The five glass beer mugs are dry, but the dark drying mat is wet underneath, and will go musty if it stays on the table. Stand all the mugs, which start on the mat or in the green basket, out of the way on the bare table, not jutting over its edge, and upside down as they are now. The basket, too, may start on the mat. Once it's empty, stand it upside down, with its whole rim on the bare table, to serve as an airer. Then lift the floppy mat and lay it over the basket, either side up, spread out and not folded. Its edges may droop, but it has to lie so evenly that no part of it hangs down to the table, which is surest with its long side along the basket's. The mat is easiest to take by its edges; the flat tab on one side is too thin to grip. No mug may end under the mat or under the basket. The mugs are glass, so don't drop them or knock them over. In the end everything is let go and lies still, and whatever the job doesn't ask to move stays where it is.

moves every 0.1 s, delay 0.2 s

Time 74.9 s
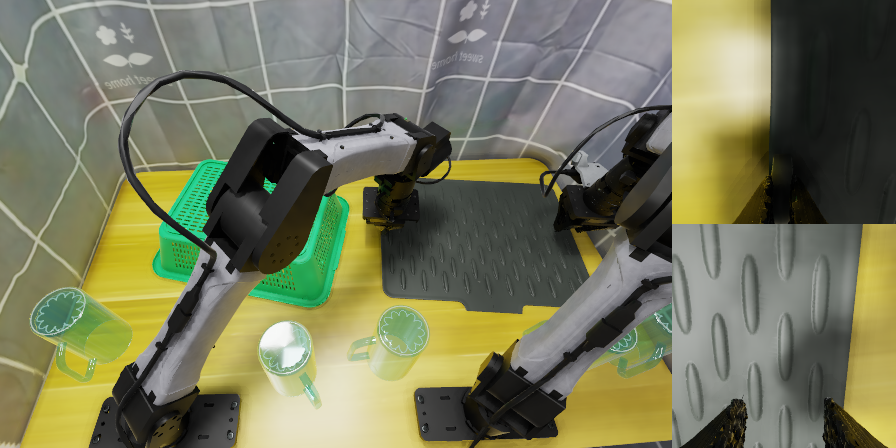C554 R616638349497599514600503497039 L528647353500599514600500494009

L484479500
L486480500
L489480500
L490480500
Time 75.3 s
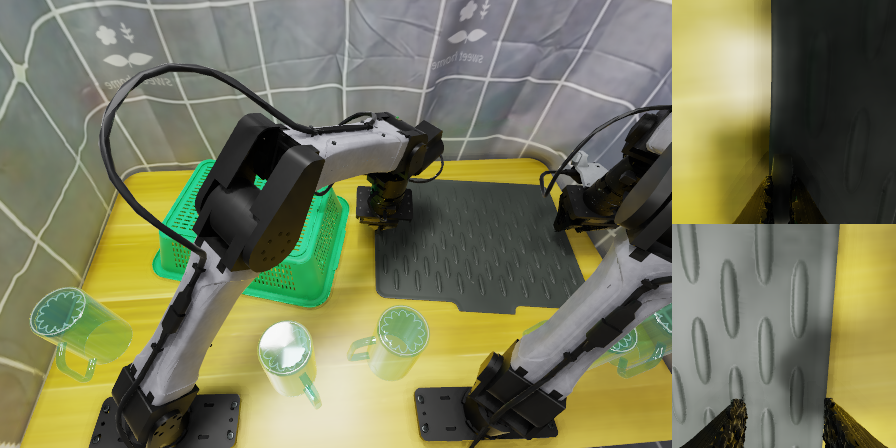C554 R616638349497599514600503497039 L525647353500599514600501493009

L490480500
L490480500
L490482500
L491488499
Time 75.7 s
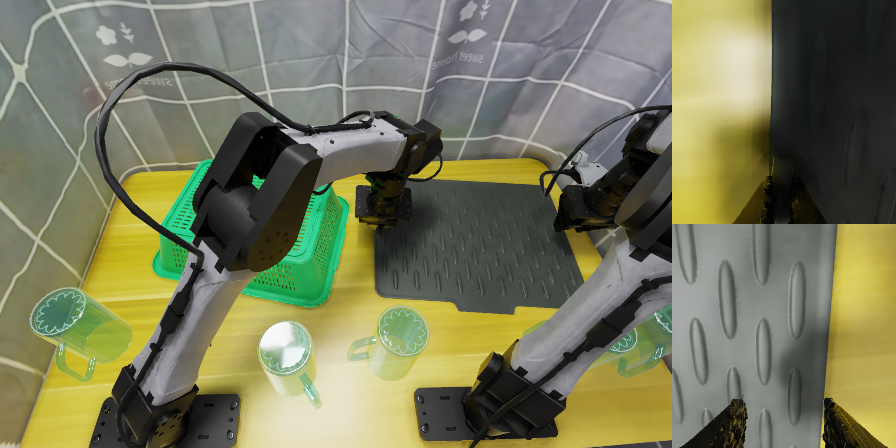C554 R616638349497599514600503497039 L525646353501599514600500493009

L493496498
L497500497
L500500498
L500500498
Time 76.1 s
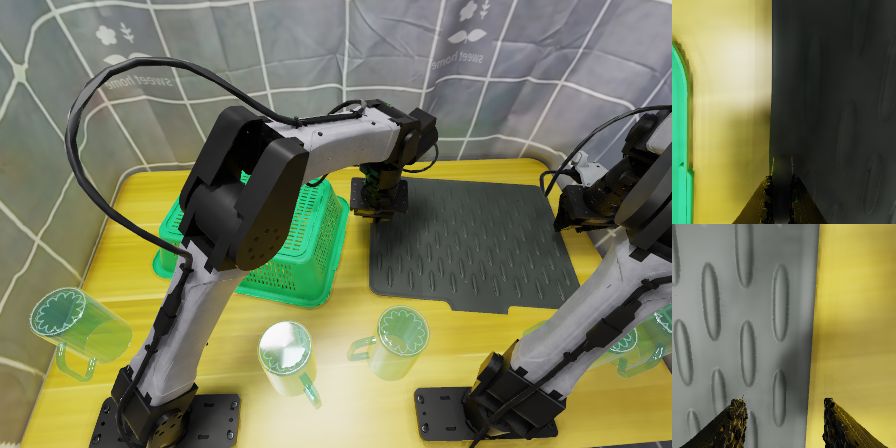C554 R616638349497599514600503497039 L523642354502599514600499492009

hold
hold
hold
hold
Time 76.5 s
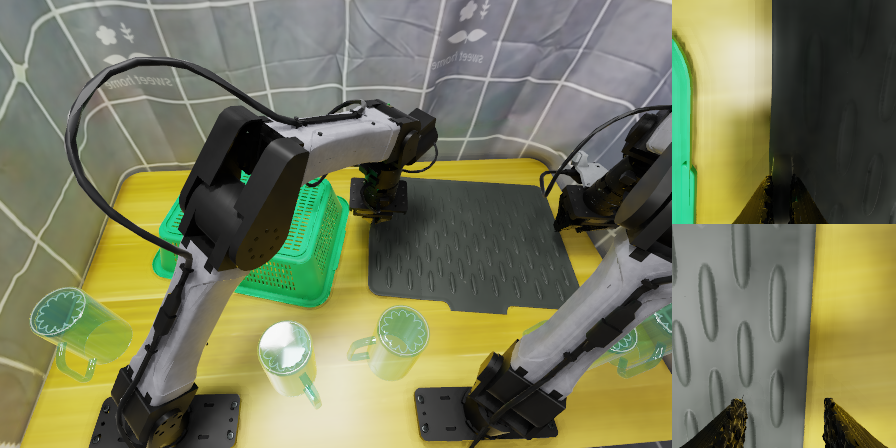C554 R616638349497599514600503497039 L522642353501599514600500492009

L502500499
L502500499
L502500499
hold
R504509500
R508519500500501499500
R507525500
R504527500
R501521500
R502515501
R502511501
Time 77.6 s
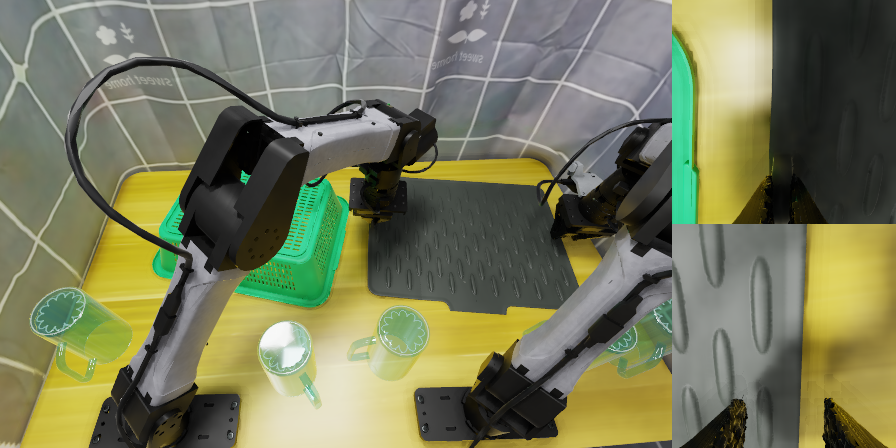C554 R617645348497599512600504496039 L522642353501599514600501493009

R501510501
R501509500500500499494
R501509500500500499494
R501509501501500499489
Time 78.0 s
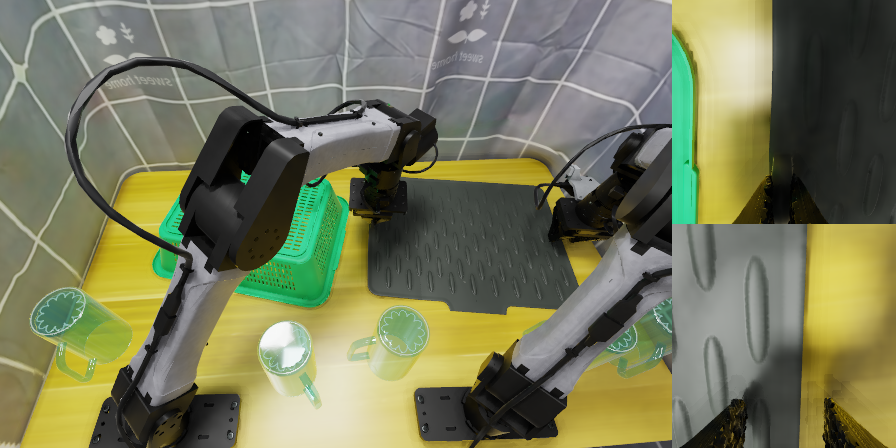C554 R617646348497599513600504496038 L522642353500599514600501493009

R502509501501500499489
R503509501500500498489
R505508501500500497489
R505508501500500497489
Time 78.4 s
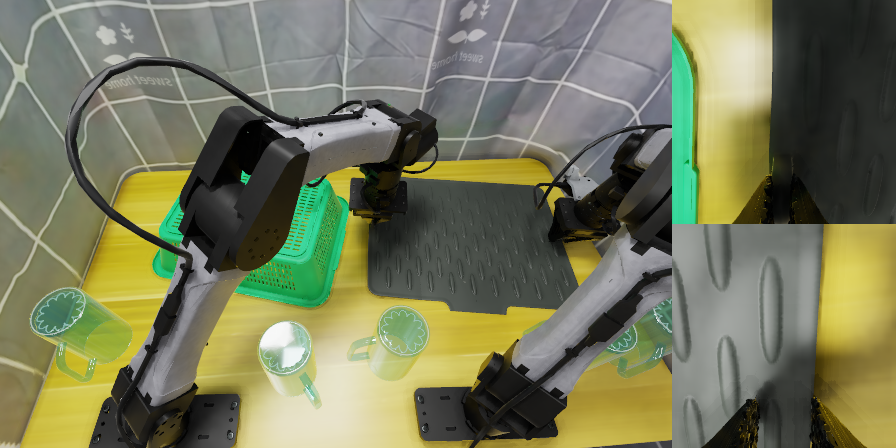C554 R616646348494599514600506496027 L522642353500599515600501493009

R503509501500500498489
R502509500500499498490
R501509500500499499491
R499509499499499500493
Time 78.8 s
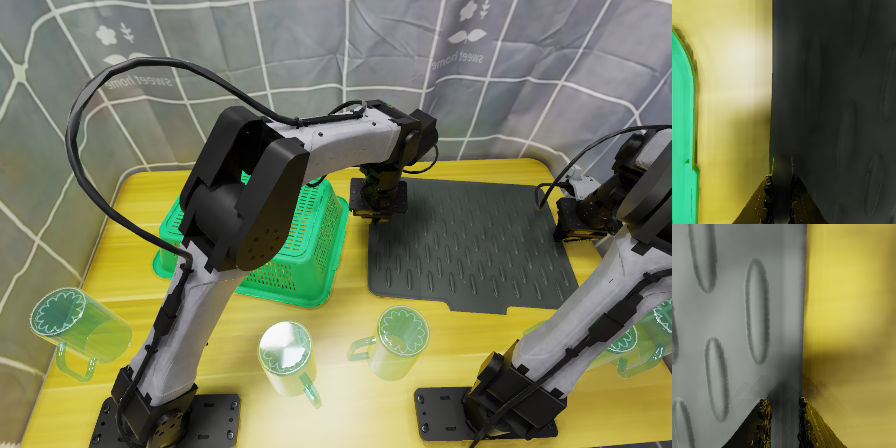C554 R617646348496599514600504496016 L522642353500599515600501493009

R498509499499499500494
R498509500499499500495
R498509500499500500495
R496493496500500500504
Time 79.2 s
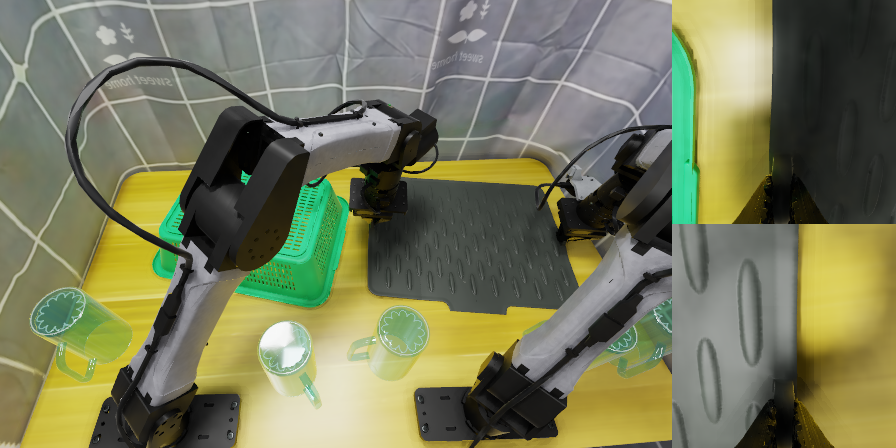C554 R618646348498599514600503496009 L522642353500599515600501493009

R495477492
R494477492
R496479494
R496480494
R496481494
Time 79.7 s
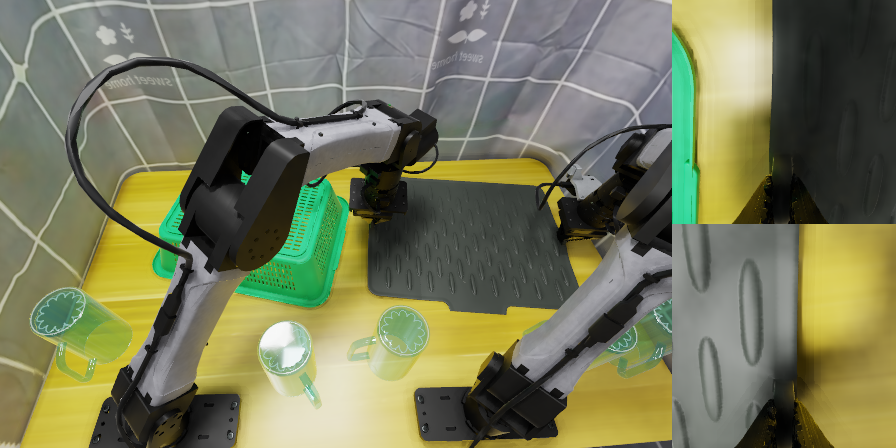C554 R618646348498599514600503496009 L522642353500599515600501493009

R496481494
R496481494
R496483494
R496490494
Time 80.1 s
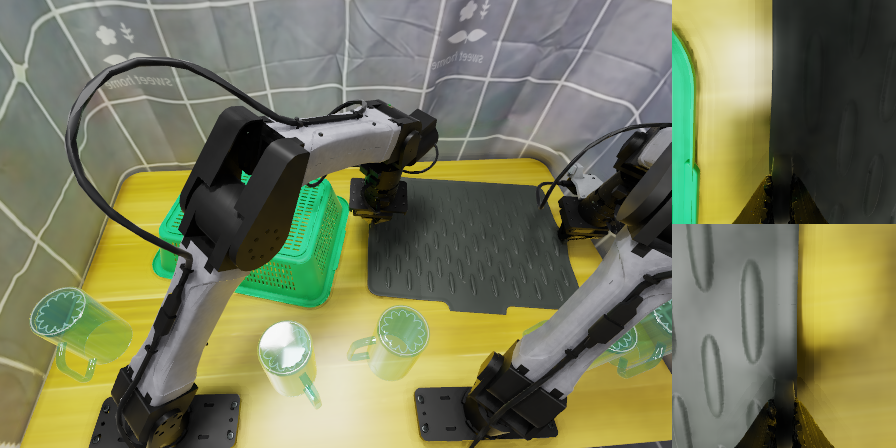C554 R618644348499599515600502496009 L522642353500599515600501493009

R497497495
R498500497
R499500498 L502500501
L502499501
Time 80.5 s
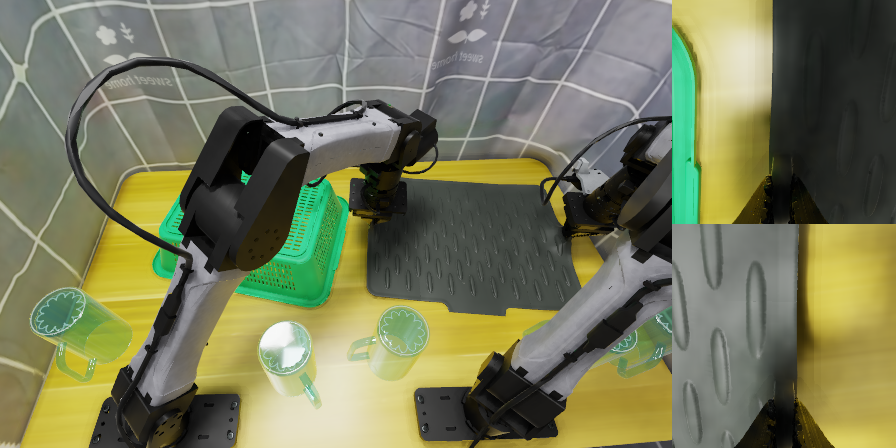C554 R617641347499599515600502496009 L522642353500599514600502492009

L502499501
L502499502
L502499502
R489482499500500500490 L494482502501501499490
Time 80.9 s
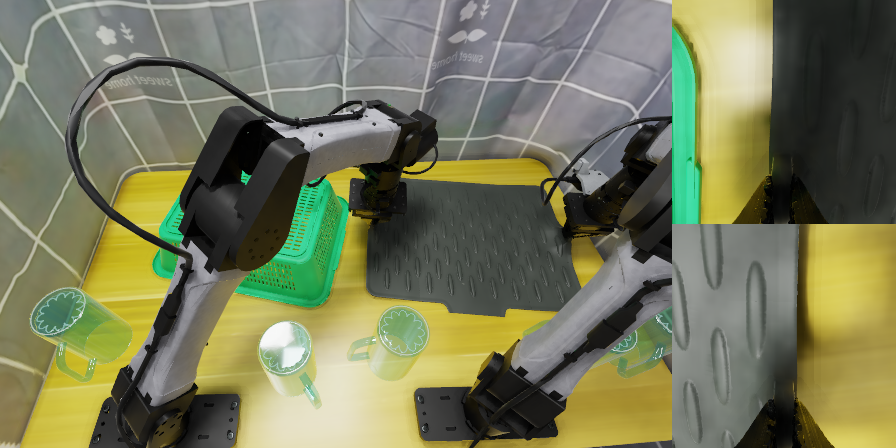C554 R617641347499599515600502496009 L522642353499599514600502492009

R480464499 L486464502502502499491
R471448499501501500491 L478447502502502499491
R467439502 L471436503503501499491
R467439505504500499491 L463434505503501501491
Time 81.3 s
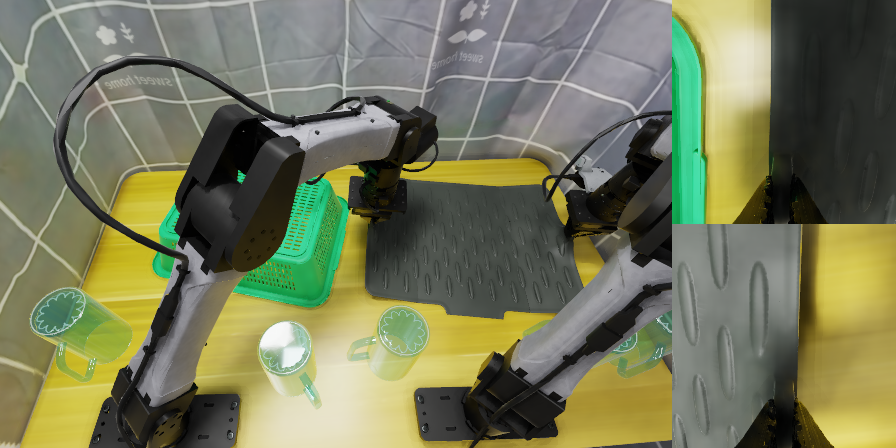C554 R616638345498599514600503495009 L521640352500599514600501491009

R471439506505500498491 L459434507503500503491
R475444506506501497491 L458439508504500504491
R476448506505501497491 L459444507504500504491
R476459505505501497491 L458454506504500504491
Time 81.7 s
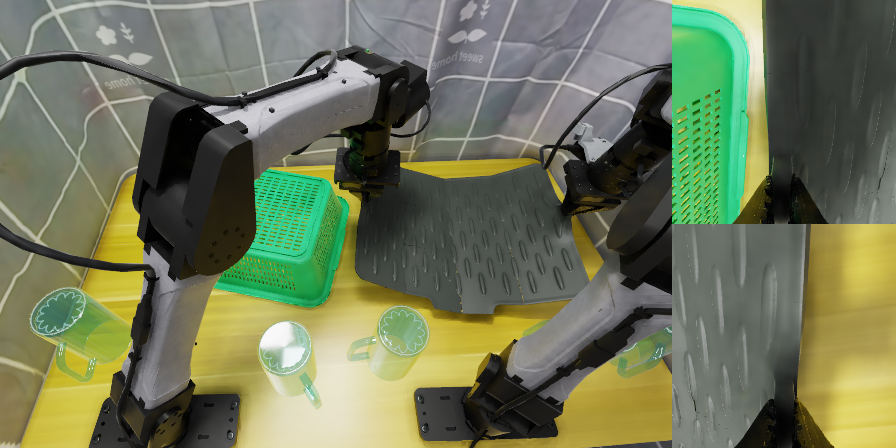C554 R603617345495599514600505495009 L515620352505599514599496489009

R476467505504501497491 L458460506504500504491
R471474505504502497491 L454467506504500504491
R467475507505502496491 L450470508504500503491
R465476507505502495491 L447472509505500503491
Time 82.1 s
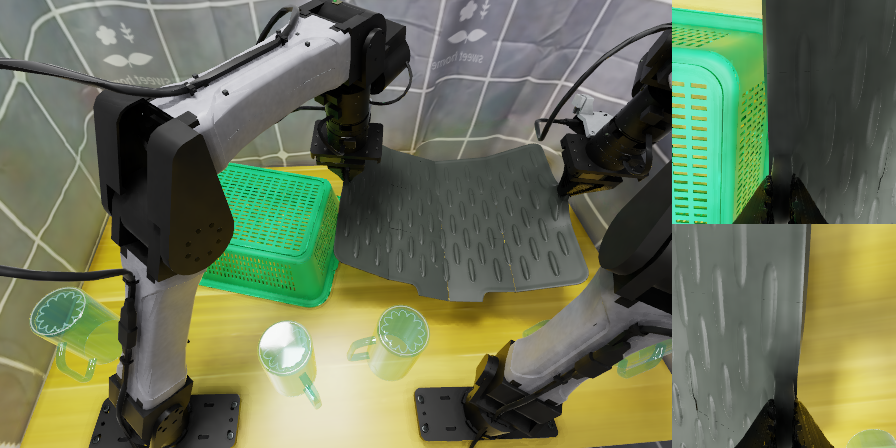C554 R594606344495599515600506494009 L506609352505599515599497488009

R477481507505502495491 L457479508505500503491
R477487505504503495491 L456487507504500504491
R474491505503503494491 L455493508504501503491
R468493505504503494491 L448495509504501503491
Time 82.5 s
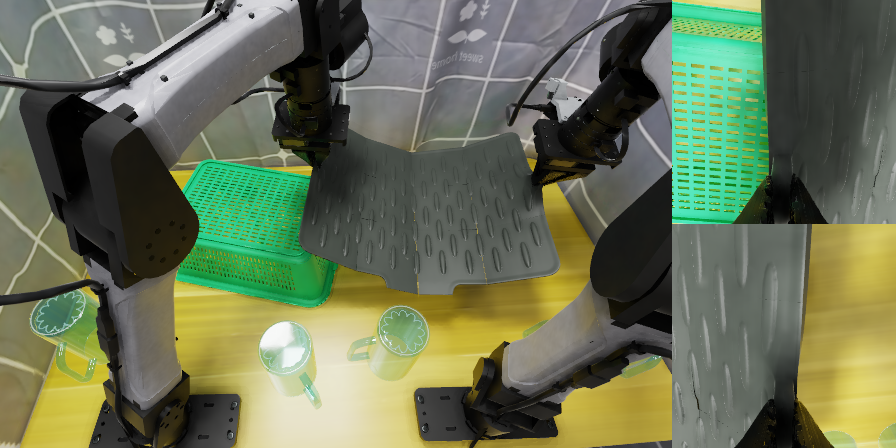C554 R580600344493599516600508495009 L494601352504599515599497488009

R475495507505503494491 L458493511505501502491
R477499506505505495491 L460491512506502502491
R475501506504505494491 L459493513506502502491
R468503506504505494491 L451495512506502502491
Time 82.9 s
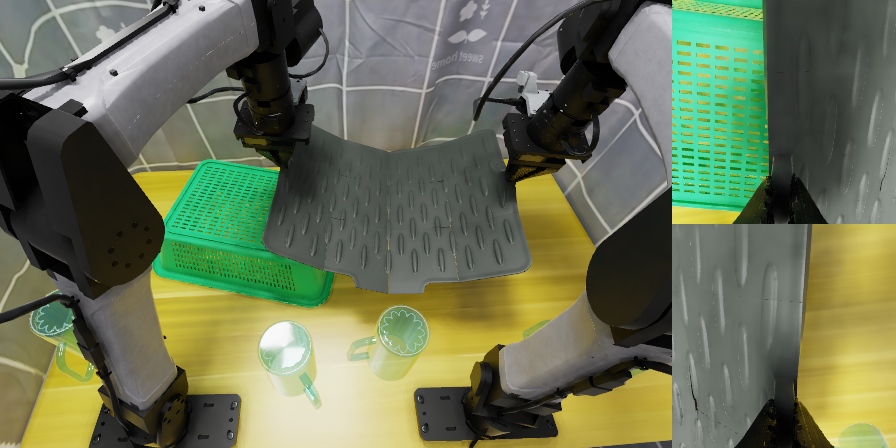C554 R569597343493599516600507496009 L482601351503599513599498489009

R475502508504504495491 L459495512506502502491
R476501507505505495491 L460493513507502502491
R474501507505505495491 L460493515508503502491
R466501507505505495491 L451495514507502502491
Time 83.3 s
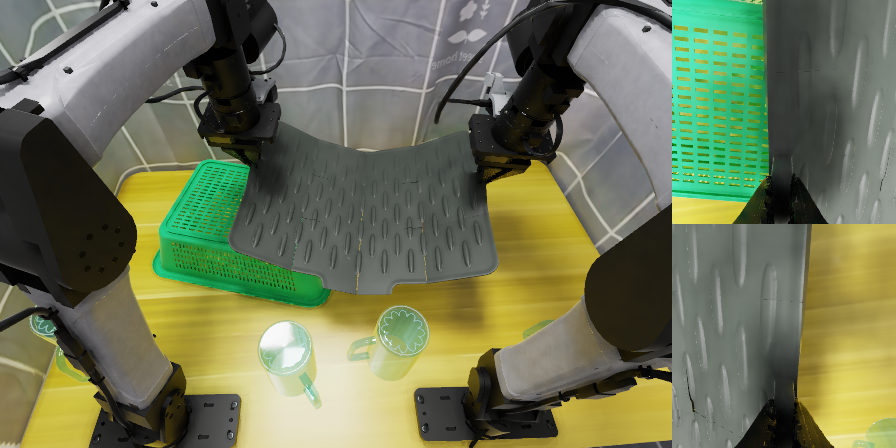C554 R557597343494599515600506495009 L469601351504599512599498488009

R473501507505504496491 L459495513506502502491
R474501508505505496491 L460494514507502502491
R471501508505505496491 L458494514507502502491
R464501508505504496491 L450494513507502502491
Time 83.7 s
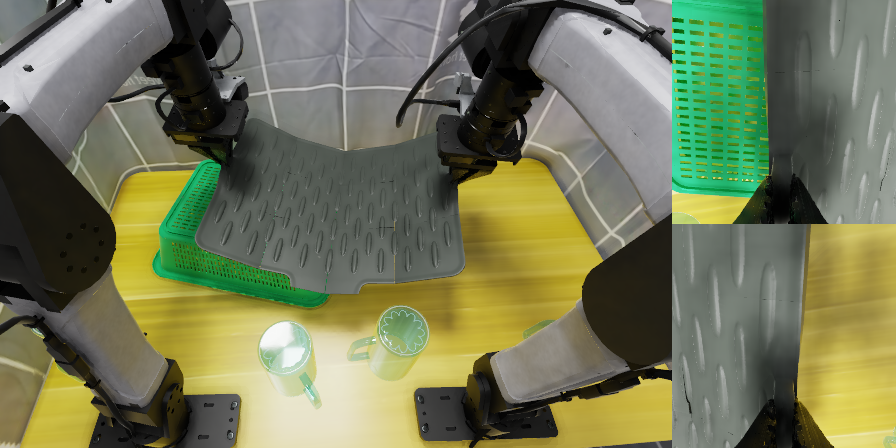C554 R546597342496599515600505494009 L458601351505599512599497487009

R471501510505504496491 L458494512507502503491
R470502511504504496491 L458494513507501503491
R467503511503504496491 L456494513508502503491
R460503510503504496491 L449494513507502503491
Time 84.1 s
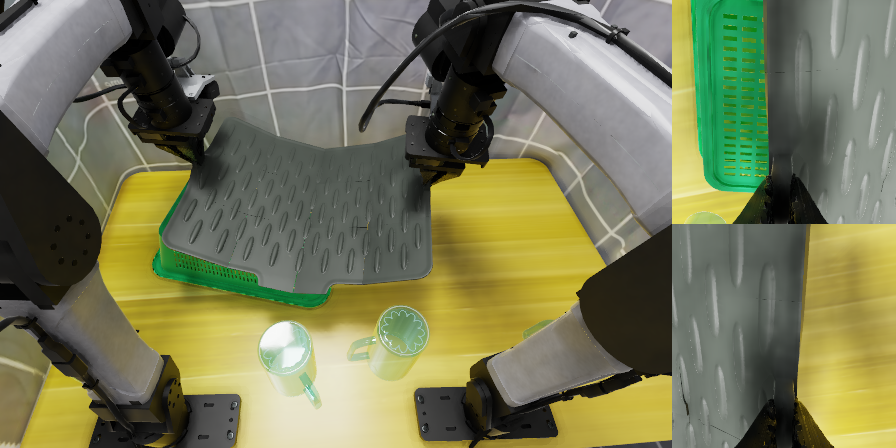C554 R535597341496599516600505492009 L447601352506599512599496486009

R469503510503504497491 L457494513507502504491
R470505508503505497491 L459496514507503504491
R468506507502505496491 L457497515506503503491
R460507508503505496491 L448499516506503503491
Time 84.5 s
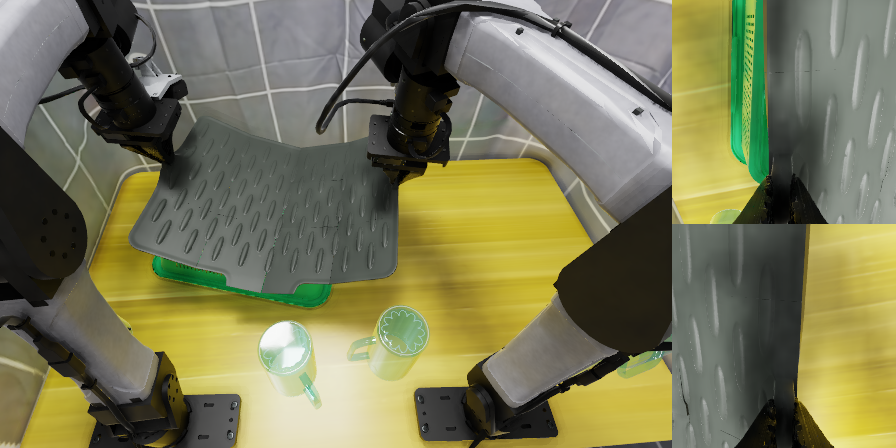C554 R524597341497599517600505493009 L436601352506599513599496487009

R467507510504504497491 L455500517506503504491
R478515508503504497491 L465511517504503503491
R486522508502504497491 L472519517503503503491
R490534509502503497491 L475531518502502503491
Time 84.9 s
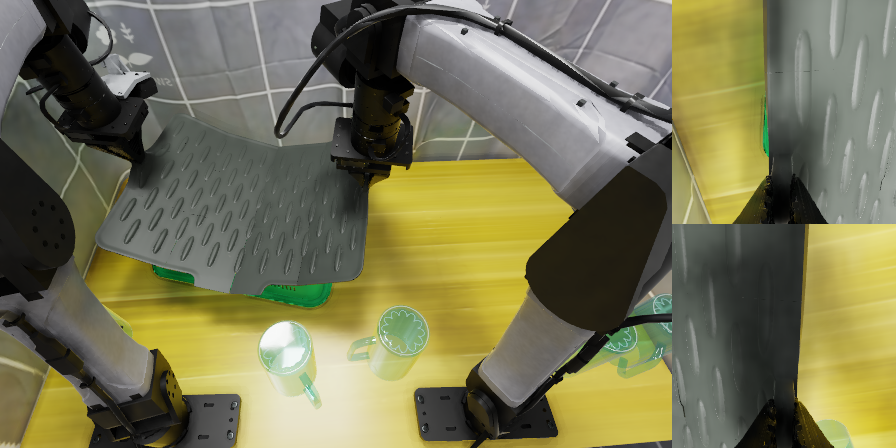C554 R512598340498599516600504491009 L424600351506599514599496485009

R494544511501502497491 L477540517501502504491
R496546512501502498491 L480542517501501504491
R495538514503502499491 L481536519503501504491
R492532514504500501491 L482530518503501504491
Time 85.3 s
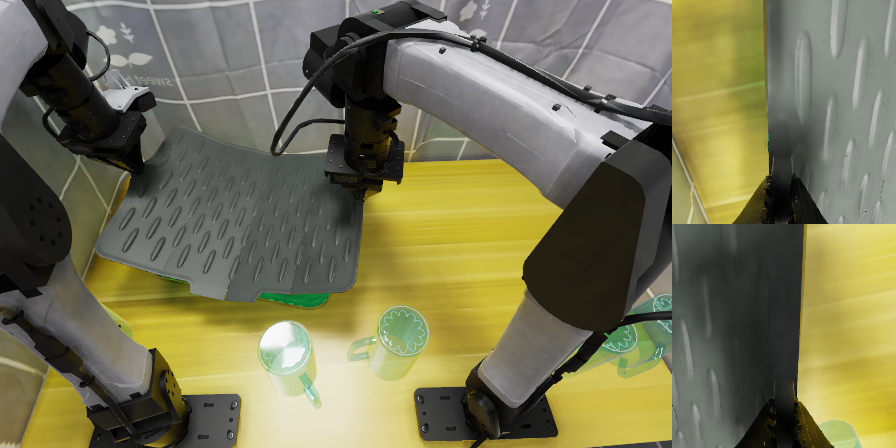C554 R512606339500599513599501489009 L422607351507599512599495485009

R492524514504500501491 L484523518503501504491
R490522515504500502491 L485521517503501504491
R489520515504500503491 L486521517503501504491
R489522514504499503491 L487521516503501503491
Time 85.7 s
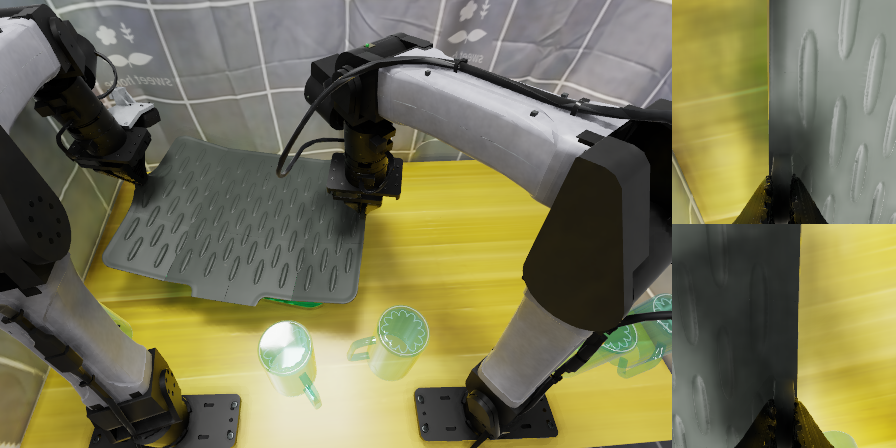C554 R513612338503599511599498488009 L420614352506599512599496484009

R489523514504499503491 L488521515502501503491
R488522514504499504491 L488520515502501502491
R488521515504499504491 L489521514
R488520515504499504491 L489521514
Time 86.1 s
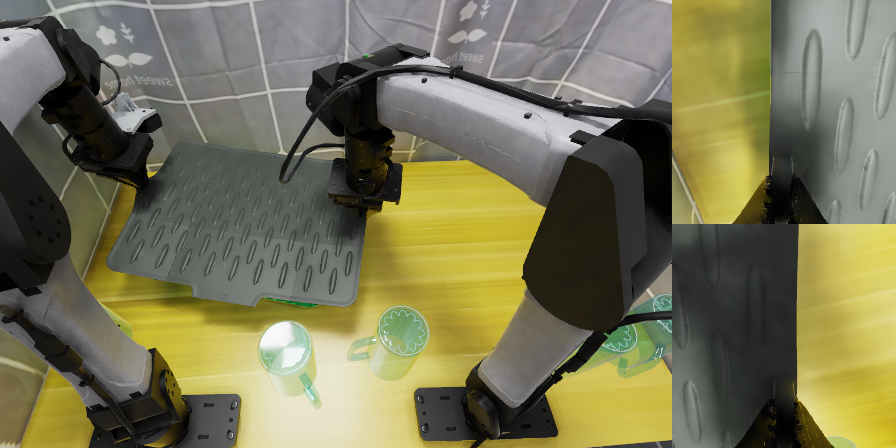C554 R513615338504599511599498487009 L419616352505599512599497484009

R487517515504499504491 L490518514
R487515514504499504491 L490515514
R487514514504499504491 L490513513
R488514513504499504491 L490512513
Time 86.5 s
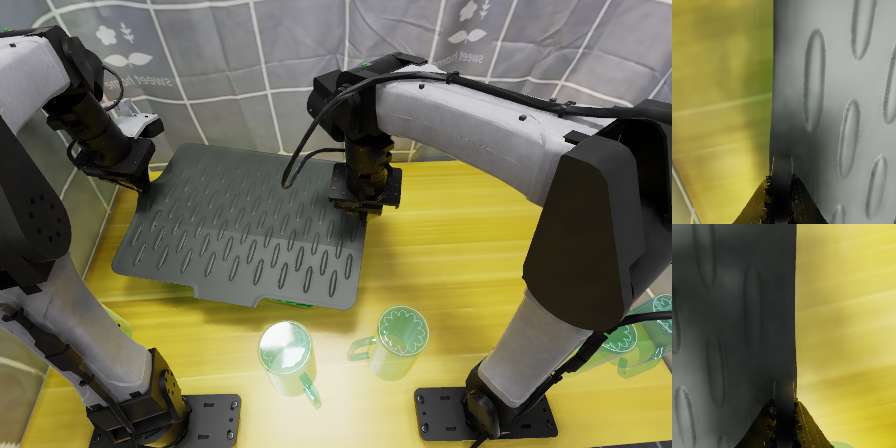C554 R514617338504599510599497488009 L419619352504599512599498484009

R488514513504499504491 L490513513
R488514513504499504491 L491512513
R488511513504499504491 L491511512
R489508512503499503491 L493506510
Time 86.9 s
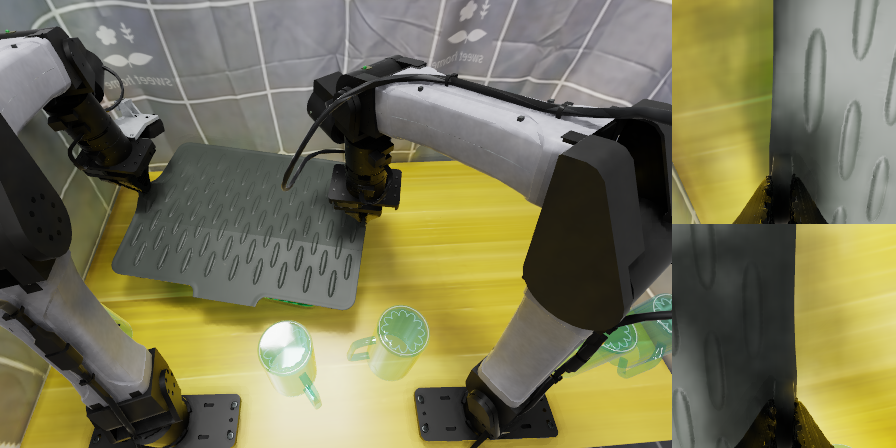C554 R513619339503599511599498488009 L418620353504599512599498483009

R491505509503499503491 L495501507
R494502506 L497499504
R496499503 L499499501
R498498501
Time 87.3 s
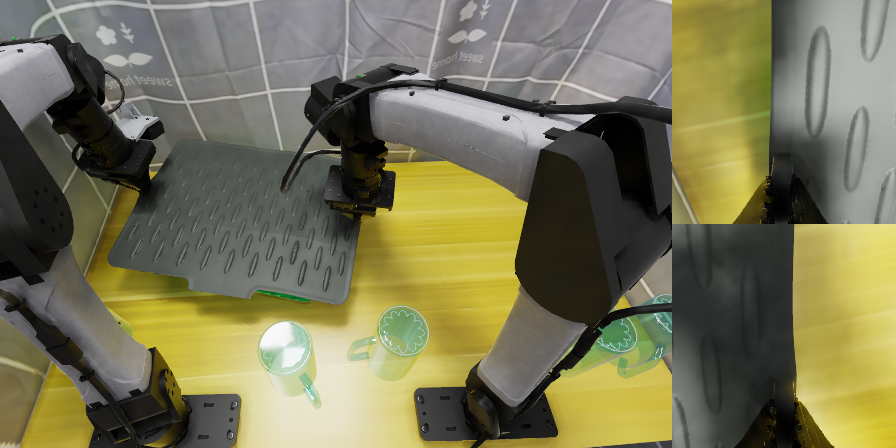C554 R512621341502599513599500488009 L417622355504599514599499483009

R499498501
R499498500
hold
hold
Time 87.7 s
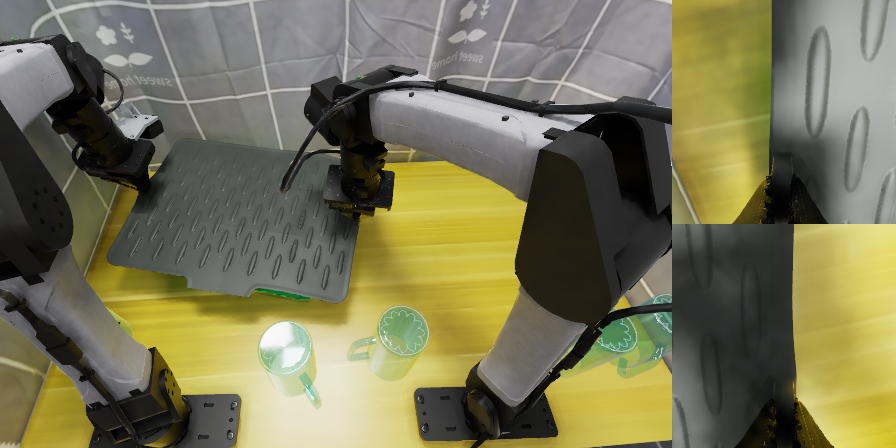C554 R511621342501599514599501488009 L416622356503599514599499483009

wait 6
R500498500500500500527 L501500499499500500527
R500498500500500500527 L501500499499500500527
R500498500500501500521 L501499499499500500521
L501499498
R500480500502502500500 L501482498501500499500
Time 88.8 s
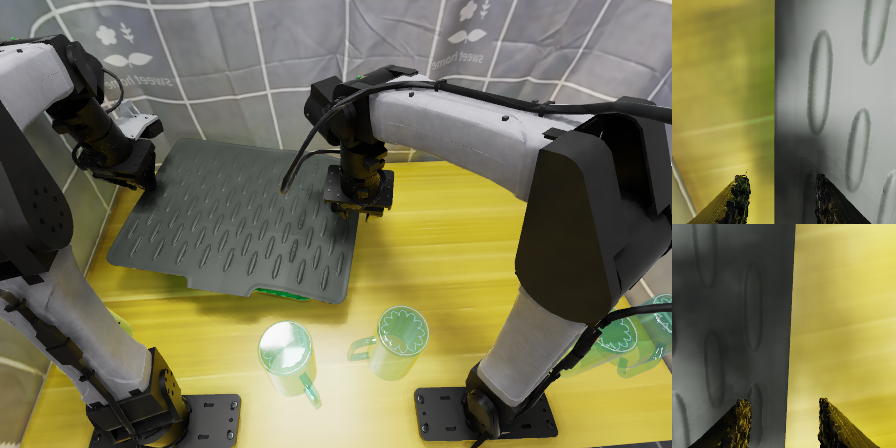C554 R511621342501599514599501490035 L416622356503599515599500483034

R500463501504502500500 L501464498502500499500
R500444502510502499500 L502447499509500498500
R503435499515502497500 L504439494513500497500
R508453493512503495500 L507455488510501495500
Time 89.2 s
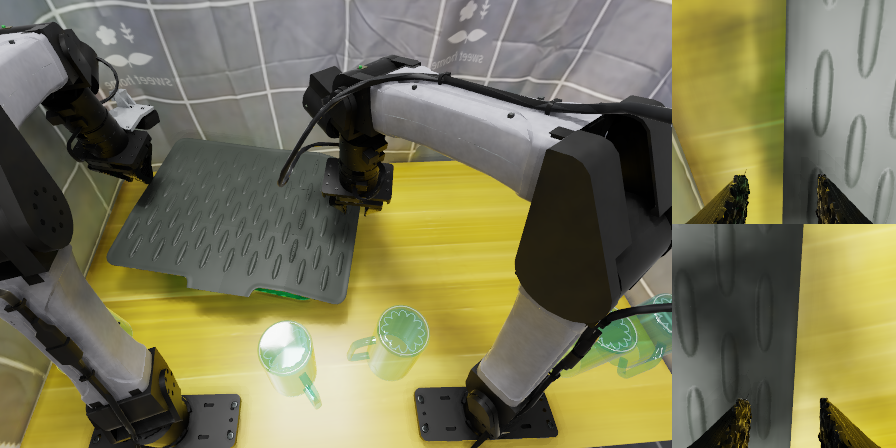C554 R510616344499599517599503490035 L415617359501598519599502483035

R511473493507503495500 L508468489507501495500
R513491495502504494500 L509483492503502496500
R510497498501504495500 L509492493501502496500
R509497498501504496500 L508492493501502496500
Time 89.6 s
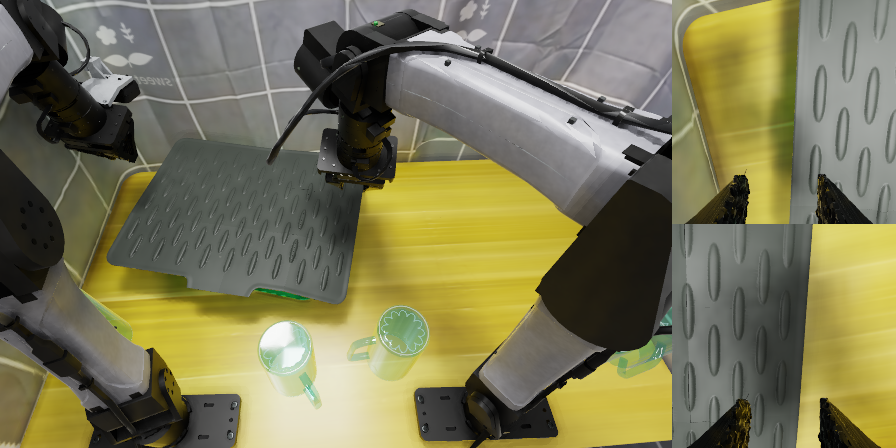C554 R508603343497596528600505492035 L414606359501596528599503485035

R508497499501504496500 L508492494501502496500
R506497499501503497500 L507492494501502497500
R503497499501502498500 L504492496
R500497500 L502494497
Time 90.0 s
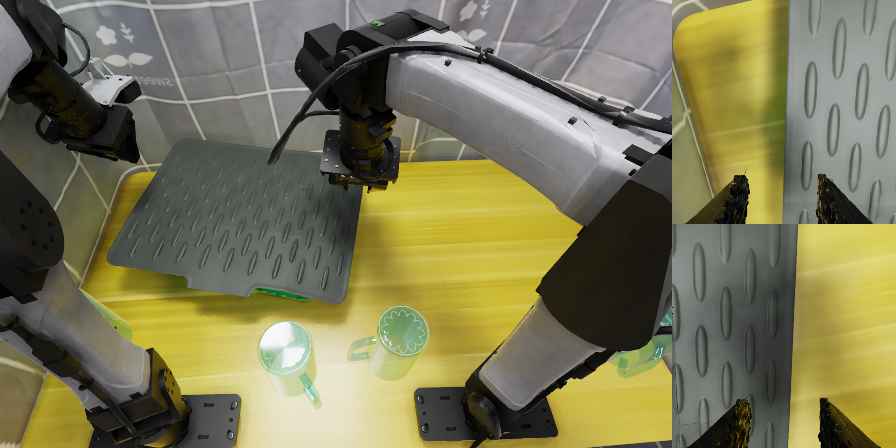C554 R510603343501596528599502490035 L415605358504596528599500484035

R499497500 L500497499
R499498500
hold
hold
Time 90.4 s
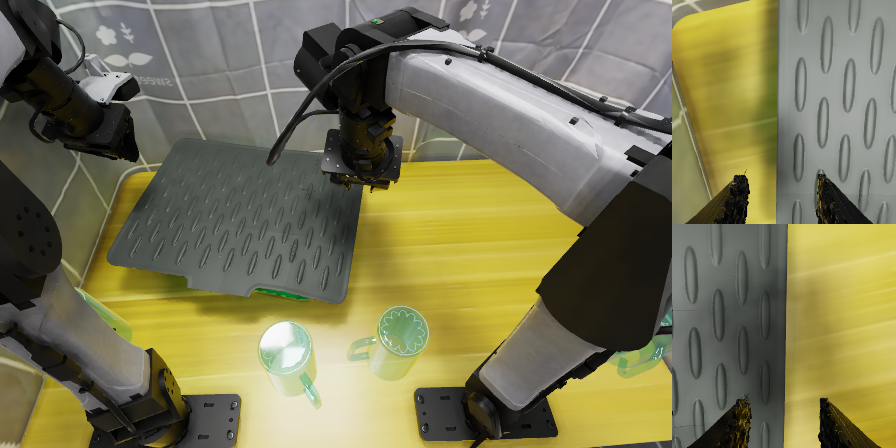C554 R511602342503596529599500488035 L416603357505596529599499483035

hold
hold
hold
hold
